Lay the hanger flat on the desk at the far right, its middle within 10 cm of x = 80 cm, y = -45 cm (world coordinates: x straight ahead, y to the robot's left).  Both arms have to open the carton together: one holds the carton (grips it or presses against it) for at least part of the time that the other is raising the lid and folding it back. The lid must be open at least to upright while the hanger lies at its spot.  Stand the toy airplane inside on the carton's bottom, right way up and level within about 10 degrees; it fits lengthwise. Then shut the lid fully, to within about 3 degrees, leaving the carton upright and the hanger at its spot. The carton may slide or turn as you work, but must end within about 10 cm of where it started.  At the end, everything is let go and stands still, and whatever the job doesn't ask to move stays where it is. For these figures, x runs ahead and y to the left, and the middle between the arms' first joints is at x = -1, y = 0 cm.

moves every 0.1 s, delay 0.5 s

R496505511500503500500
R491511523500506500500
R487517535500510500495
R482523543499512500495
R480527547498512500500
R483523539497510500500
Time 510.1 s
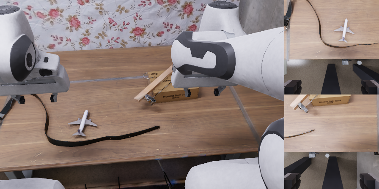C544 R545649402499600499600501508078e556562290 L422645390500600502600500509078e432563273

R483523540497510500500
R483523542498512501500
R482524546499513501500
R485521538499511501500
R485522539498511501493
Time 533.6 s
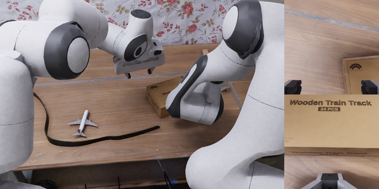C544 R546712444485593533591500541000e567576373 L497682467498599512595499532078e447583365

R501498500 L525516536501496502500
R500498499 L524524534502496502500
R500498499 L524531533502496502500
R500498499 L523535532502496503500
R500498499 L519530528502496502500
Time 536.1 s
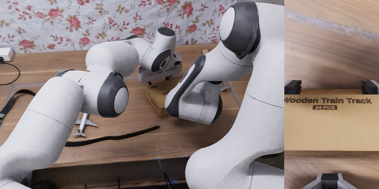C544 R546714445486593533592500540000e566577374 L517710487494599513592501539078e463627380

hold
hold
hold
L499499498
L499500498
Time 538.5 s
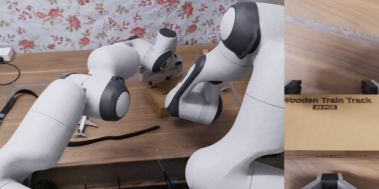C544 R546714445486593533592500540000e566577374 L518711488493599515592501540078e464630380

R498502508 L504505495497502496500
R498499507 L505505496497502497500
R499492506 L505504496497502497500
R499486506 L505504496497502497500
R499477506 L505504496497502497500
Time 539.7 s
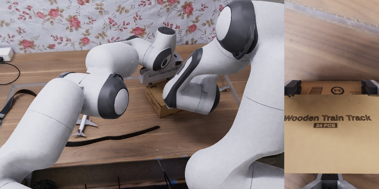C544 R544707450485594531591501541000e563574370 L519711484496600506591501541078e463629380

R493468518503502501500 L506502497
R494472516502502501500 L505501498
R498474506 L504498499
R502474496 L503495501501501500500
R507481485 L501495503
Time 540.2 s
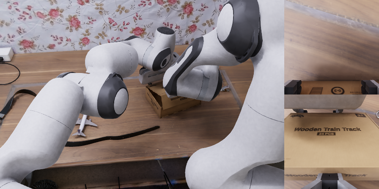C544 R543694452486594531591500541000e560567361 L519711484497600506591501541078e463629380

R512489474 L498495504
R512503475501499500500 L497495505
R509514480 L497495505
R507528486504499500500 L497495505
R506538490506499500500 L497495505
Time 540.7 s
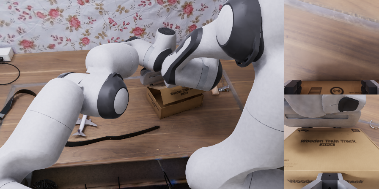C544 R542683454486593532592501539000e558563354 L521712483498600505592500539078e463629380

R504533495505499500500 L497495505
R504536496504499501500 L497495505
R504534499505500501500 L497497504
R504533500505500501500 L497499503
R502526501504500501500 L499500502
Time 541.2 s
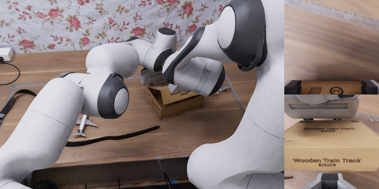C544 R545687445485593533592501539000e559562352 L521711483498600505592500539078e463628380

R501523501504500501500
R501519502504499500500
R501518502505499500500
R501517502504499500500
R501516501504499500500
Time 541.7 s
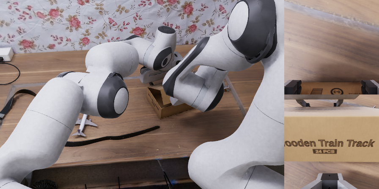C544 R547697442484592535592501539000e565567359 L520710484497600506592500539078e463628380

R501515502504499500500
R501514502504499500500
R501514501504499500500
R501511502504498499500
R501509502503498499500
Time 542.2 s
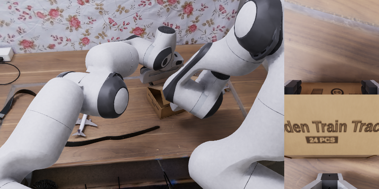C544 R547703441483592536592502538000e570571365 L520710484497600506592500539078e463628380

R500506503503498499500
R501505503503499499500
R501504504503499499500
R501504504503499499500
R501505503
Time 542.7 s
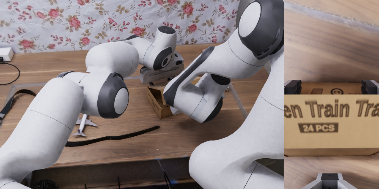C544 R547707441483591537592502538000e573574368 L520710484497600506592500539078e463628380

R501504502
R502503502
R502501502
R502500502
R501499502
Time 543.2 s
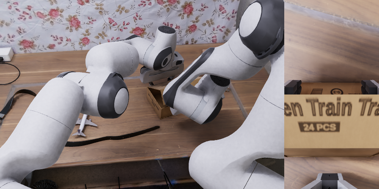C544 R547707441483591539592501539000e574575369 L520710484497600506592500539078e463628380

hold
hold
hold
hold
R496500507 L501500497498501500500
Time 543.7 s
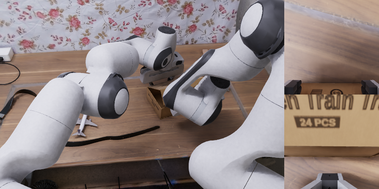C544 R548708441483590539592500539000e575576370 L520710484497600506592500539078e463628380

R492499514 L502500494497501499500
R488499521500501500500 L502500494497501499500
R485500524 L502500495497501499500
R486500518499501502500 L501500496497501499500
R490499512499502502500 L501499496
R494495506500503503500 L501499497
R496491503501503503500 L502499497
R495485503502503504500 L501499498
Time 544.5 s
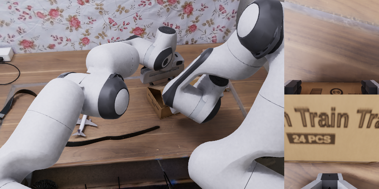C544 R547707446484590541592498540000e574576371 L520710484497600506592501539078e464629380

R494479505504503504500
R493474506505502504500 L489496503498501498500
R493472506505502503500 L478493505497501498500
R493471505503502502500 L465489505497503498500
R493471503 L456484504496504498500
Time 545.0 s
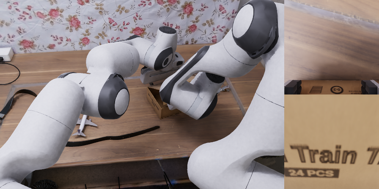C544 R545707450483589542591498541000e572577372 L520710483497600504592501539078e463629380

R493471502 L452481499496505498500
R492472502 L452480489497509499500
R493473502497502501500 L453481480498512500500
R493473503497502501500 L454482473499514500500
R494479501497502501500 L467487474500511501500
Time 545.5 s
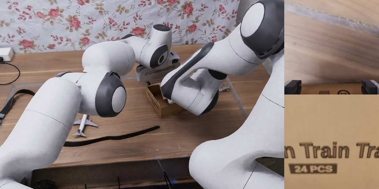C544 R544700453481586548592499540000e575576369 L515709486499600502592500538078e461627381

R492480503497502501500 L465487471500511501500
R490480504497502502500 L462487470501512501500
R489479507497502502500 L456486469501514501500
R490482505497502501500 L463489473501511501500
R488480508495502500500 L461488471501511501500
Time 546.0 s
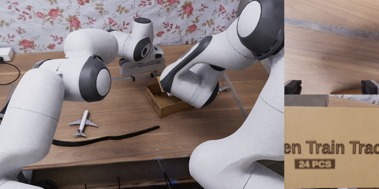C544 R543691457481585549592498540000e571571365 L497704486501600499596500527078e450615382

R487477512493503499500 L459488469502513501500
R484472517492503499500 L455488466502515501500
R485473513494503500500 L464490470502511501500
R483472517493503499500 L464491465502509502495
R484474521490502498500 L464492460502508502495
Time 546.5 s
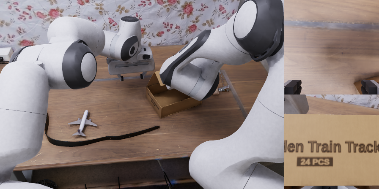C544 R542687460481586547591498541000e566568362 L485700481501600498599499514078e443603379

R483474527488503497500 L462492455502509502500
R480475533488503497500 L461493448502507502495
R479478536488503496500 L461494444502505501494
R478483539487503496500 L463496440502503501500
R482491530490503498500 L473496450502502501506
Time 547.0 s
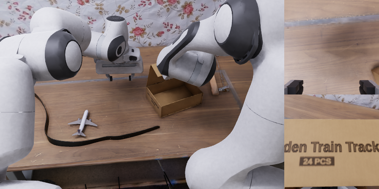C544 R538681466483589541591498541000e558566360 L474698476501600498600499502071e436595376

R481497533491503498500 L474497448502501501492
R481500535491503498500 L474497446502501501492
R478501540491503498500 L471498442
R480499532493503499500 L476498451502501501506
R479503534493503498500 L474497449502501500493
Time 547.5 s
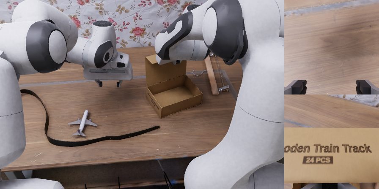C544 R533673478489595528591499541000e553569364 L462697463501600498600499495065e431584368

R479506535493503498500 L473497447502501500493
R477508540492503497500 L470498442
R480505532494503498500 L475498451502500500505
R483502522496503499500 L474498449502500500493
R487498512498503500500 L474498446502500500493
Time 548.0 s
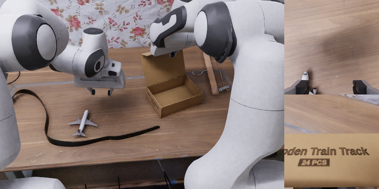C544 R529674489492598520591500541000e551576374 L456697451500600498600500494052e428576361

R490494505498503500500 L473498444
R491491502498503499500 L476498450
R491490500498503499500 L477498453502500501492
R491492500 L480498457502500501492
R494495499 L482499460
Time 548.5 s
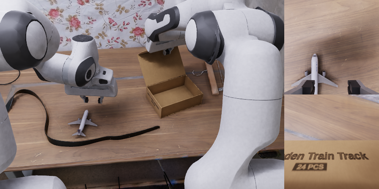C544 R525679498494599514591500541000e549584382 L449697439501600498600499493037e427570353

R498498499 L483499463502500500505
L484499466
R502500499 L485499468
R502500499 L486500470
L488500471
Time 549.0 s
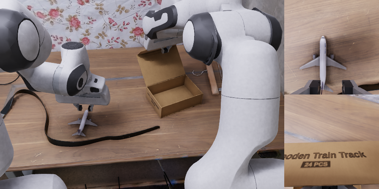C544 R523677499495599513592500539000e548585383 L443697429500600498600500492030e426566347

L488500472
L488501472
L489501475
L490501478
L492500480
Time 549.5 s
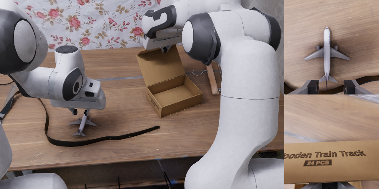C544 R523676499495599513592500538000e548585383 L440697424501600498600499492032e426564343

L492500481
L493501481
L492501481
L493502481
L495503483
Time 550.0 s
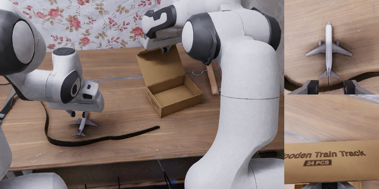C544 R523676499495599513592500538000e548585383 L439697421501600498600499492032e427563341

L498503486
L500503492
L501503497
L501502501
L501502502
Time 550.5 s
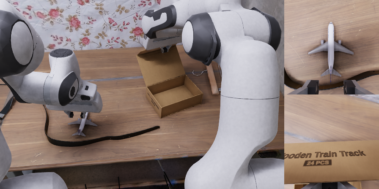C544 R523676499495599513592500538000e548585383 L437696419500600500600500492032e427562339

L501501503
L501501503
L501501503
L501501503
L501501503
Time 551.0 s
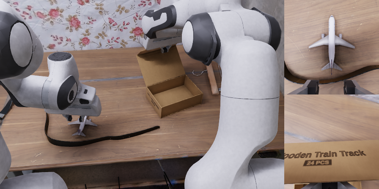C544 R523676499495599513592500538000e548585383 L437696416500600500600500492032e427562337

L501501503
L501502502
L501502502
L501502501
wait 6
R505499489 L500509499
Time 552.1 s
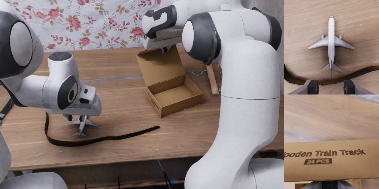C544 R523676499495599513592500538000e548584382 L437697417500600500600500492032e427562338

R511498477 L500519499
R523496471500500500514 L499528499
R532495469501500500508 L499534499
R539494469501500501507 L498536500
R529495476 L499526501
R530497480501500502515 L499523503
R531498483500500502509 L499521504
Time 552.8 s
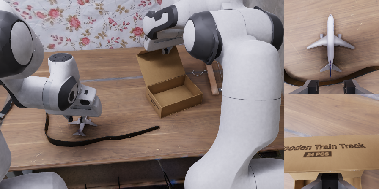C544 R525677496495599511592500539001e549583381 L437699416501600499600499492032e427563340

R536499485500500502505 L499522504
R529499489 L499518503
R531498490501501502509 L500512502
R533498489501501502509 L499506503
R538498488501500502505 L499502503
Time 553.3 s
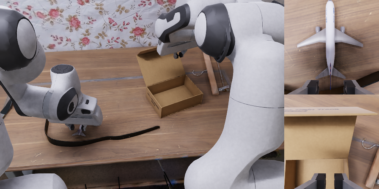C544 R539675487497599510592498540014e553576374 L437709415501600498600498491032e424567349

R531498491 L499500503
R533498490501501502509 L499500502
R535498490500501502509
R539498488500501502505
R531498491
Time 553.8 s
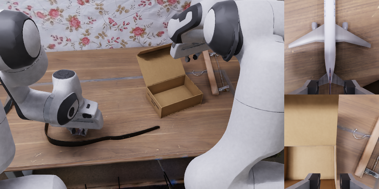C544 R552675482498600508591498541026e557573370 L437714416502600498600498491032e424570353

R533498490500501502508
R535498489500501502509
R539498488499500502506
R531498490
R533497489499501502509
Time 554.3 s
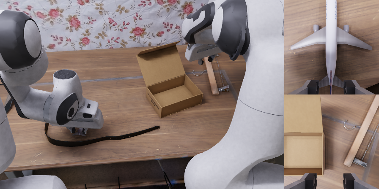C544 R568675477499600507591498542034e561571367 L437714416500600499600500492032e424571353

R534497488499501502509
R539497487499501502505
R530497490
R532497489499501502509
R534497489498500502509
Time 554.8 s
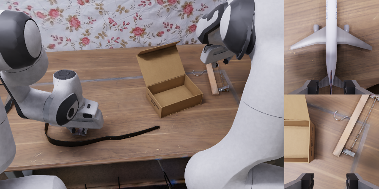C544 R582675473499600506590498543046e565570365 L437714416500600499600500493032e424571353

R539497487498500502505
R531497491
R533496491499501502509
R535496492499501502509
R538496492499501502506
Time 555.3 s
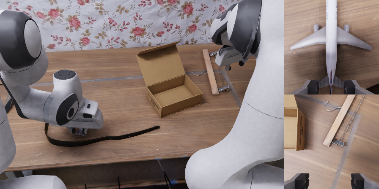C544 R595675468500600504590498544061e568570364 L437714416500600499600500493032e424571353

R532496494
R529496496499501502509
R525497499499501502509
R522497500499500502505
R520498502
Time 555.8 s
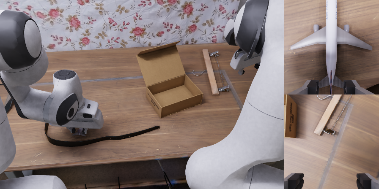C544 R609674463501600502590498544070e571569362 L437714416500600499600500493032e424571353

R518499503
R515500504
R514501505
R513502505
R513502506
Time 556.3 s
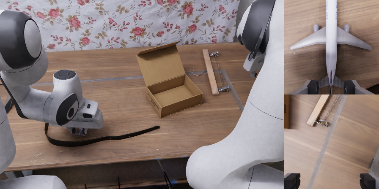C544 R619673459501600501589499545078e573569361 L437714416500600499600500493032e424571353

R513502506
R511502507
R508502508
R506502508
R504502509
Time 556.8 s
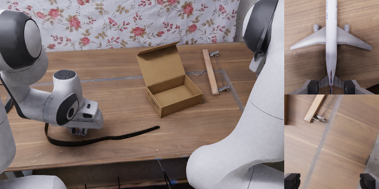C544 R622673457502600500589498545078e574570361 L437714416500600499600500493032e424571353

R503502508
R502502506
R500501504
R499500502
R498499500
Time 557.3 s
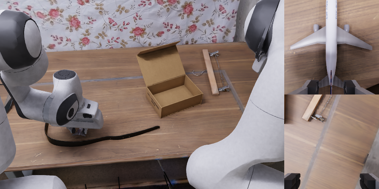C544 R625673457501600500589499545078e575570361 L437714416500600499600500492032e424571353

R499499499
R499499498
R500499498
R500499498
R499499498
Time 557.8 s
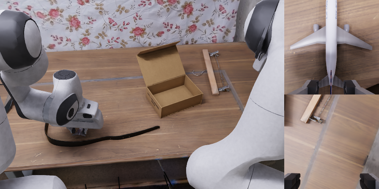C544 R626674459499600501590500544078e576572363 L437714416500600499600500492032e424571353

R499499498
R499499498
R499499498
R499499498
R499499498
R499499498
R499499498
R499499498
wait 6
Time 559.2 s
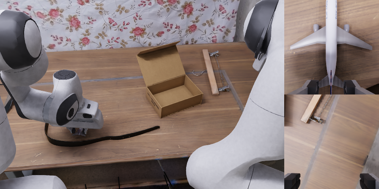C544 R625673459499600501590500544078e575571363 L437714416500600499600500492032e424571353

L499500500500500500468
L499500500500500500468
L499500500500500500484
hold
hold
hold
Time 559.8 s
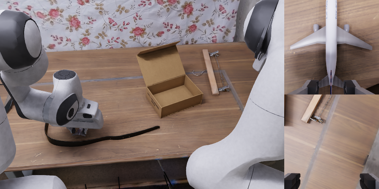C544 R625673459499600500590500544078e575571363 L437714416500600499600500492016e424571353

L499492500
L500484500
L500463500
L500444499
L511434501499502501499
L522431503499505502499
L535450506499507502499
L543470508498508501499
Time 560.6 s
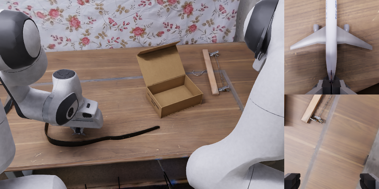C544 R625673459499600500590500544078e575571363 L437712417501600501600499492002e425569350

L548488512497509500499
L537498511496505499499
L537502515496505499499
L539503518496505499499
L546504522496506500499
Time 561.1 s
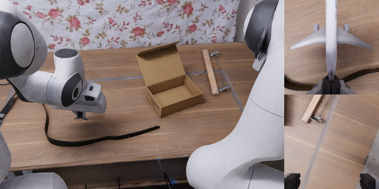C544 R625673459499600500590500544078e575571363 L444692420499600503599501486002e429562338

L538504518497505500499
L540504519497505501499
L541505520497505501499
L545504523497506501499
L537504520497504501499
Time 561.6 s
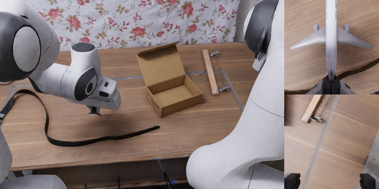C544 R625673459499600500590500544078e575571363 L458691423500600503597500475002e431563339

L539504521496504501499
L540505522496504502499
L545504525497505502499
L537504521497503502499
L539505522497503501499
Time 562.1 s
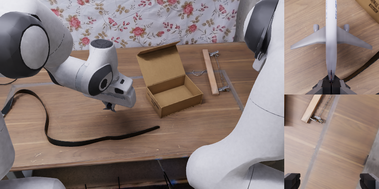C544 R625673459499600500590500544078e575571363 L471691429501600503594500466002e433566345

L540505524497504502499
L545505527497505502499
L537505522498503502499
L539506523498504502499
L540506525498504502499
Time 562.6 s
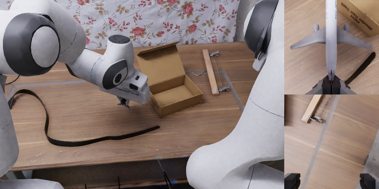C544 R625673459499600500590500544078e575571363 L483691434501600502591500459002e436570352

L544505529497505502499
L535505524497503502499
L537505525498504502499
L539506526498505502499
L542505528498506503499
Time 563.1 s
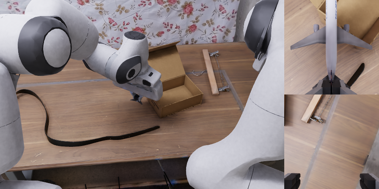C544 R625673459499600500590500544078e575571363 L495691440502600502588499452002e439575358

L536505524498506503499
L533506522498506502499
L529506521498505502499
L525505520498504502499
L523505518498504503499
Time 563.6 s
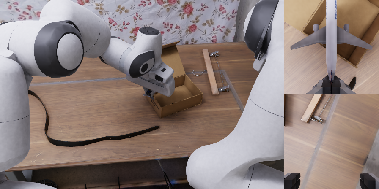C544 R625673459499600501590500544078e575571363 L509692448502600501584499446002e444582365

L520504515499504503499
L518504513499503503499
L516503511499503503499
L515503510499503503499
L515502510499503503499
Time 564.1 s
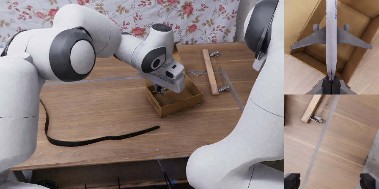C544 R625673459499600501590500544078e575571363 L517692453502600501581499442002e448589369

L515502509499502503499
L512503508498502503499
L510503506498501503499
L507503505499501503499
L506502504499501503499
